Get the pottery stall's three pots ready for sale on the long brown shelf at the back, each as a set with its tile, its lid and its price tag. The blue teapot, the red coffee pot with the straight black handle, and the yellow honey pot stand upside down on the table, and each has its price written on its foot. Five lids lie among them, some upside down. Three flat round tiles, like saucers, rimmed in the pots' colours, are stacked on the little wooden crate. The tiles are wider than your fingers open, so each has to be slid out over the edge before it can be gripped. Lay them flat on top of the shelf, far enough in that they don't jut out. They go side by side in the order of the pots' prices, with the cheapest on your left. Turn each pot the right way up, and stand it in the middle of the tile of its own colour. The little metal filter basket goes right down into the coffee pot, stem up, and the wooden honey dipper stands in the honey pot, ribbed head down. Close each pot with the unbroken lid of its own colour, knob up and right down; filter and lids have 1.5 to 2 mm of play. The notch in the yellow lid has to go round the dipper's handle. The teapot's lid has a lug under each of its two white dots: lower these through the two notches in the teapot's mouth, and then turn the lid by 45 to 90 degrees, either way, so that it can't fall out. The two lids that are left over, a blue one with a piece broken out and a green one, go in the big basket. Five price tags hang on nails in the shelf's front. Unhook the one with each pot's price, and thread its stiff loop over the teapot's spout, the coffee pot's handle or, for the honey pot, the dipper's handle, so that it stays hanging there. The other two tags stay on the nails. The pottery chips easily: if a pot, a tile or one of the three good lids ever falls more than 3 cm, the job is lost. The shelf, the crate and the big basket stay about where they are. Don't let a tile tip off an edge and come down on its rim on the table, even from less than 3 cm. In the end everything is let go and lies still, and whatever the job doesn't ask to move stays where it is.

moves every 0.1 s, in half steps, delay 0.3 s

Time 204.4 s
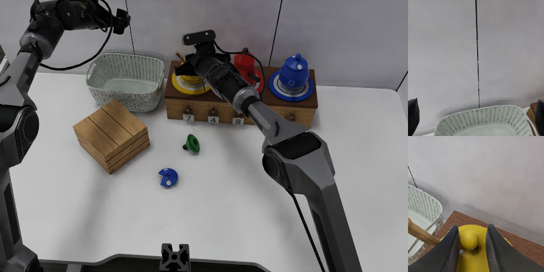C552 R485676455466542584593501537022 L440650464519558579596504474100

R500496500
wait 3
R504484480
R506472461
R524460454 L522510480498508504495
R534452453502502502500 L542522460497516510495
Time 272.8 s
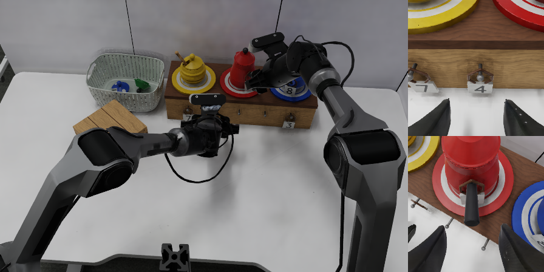C552 R529676430472580554591503542045 L503707426501567575600502497044

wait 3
L499510512
L498516524
L499526534502502498500
L495528537
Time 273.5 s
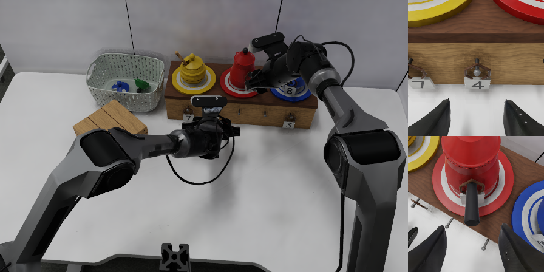C552 R529676430472580554591503542045 L504708426501567574600502497044

L493524537
L495514529
L496508524
L498506522
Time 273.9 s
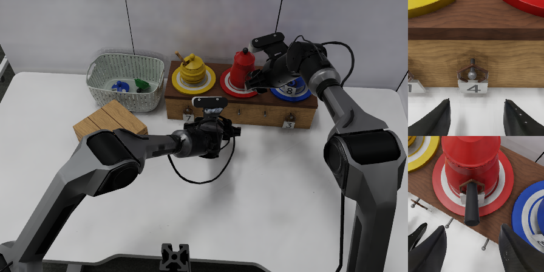C552 R529676430472580554591503542045 L505713429503567574600500496044

L498508522
L496510522
L494508519
L494506517
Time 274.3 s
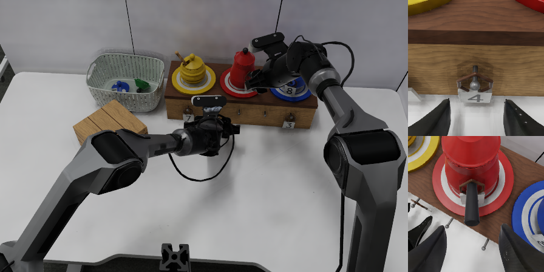C552 R529676430472580554591503542045 L505715432503567574600499497044

L494506517
L495504515
L493502511
L493500509
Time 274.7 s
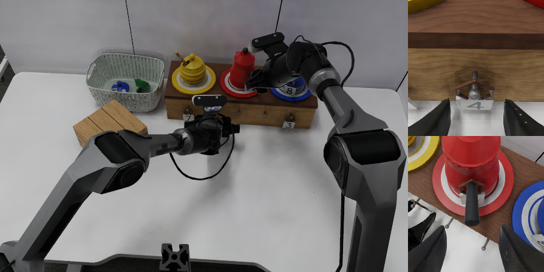C552 R529676430472580554591503542045 L505717434503567575600500497044

L495500507
L493498507
L493500507
L494500505
L496498504
hold
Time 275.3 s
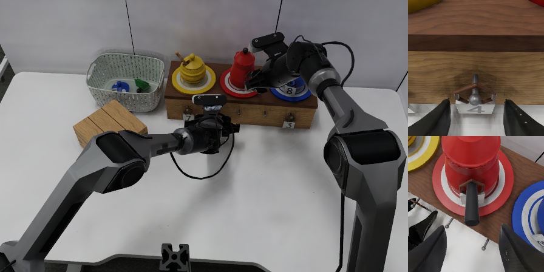C552 R529676430472580554591503542045 L505717435503567575600500497044

hold
hold
hold
L502500500500500500460
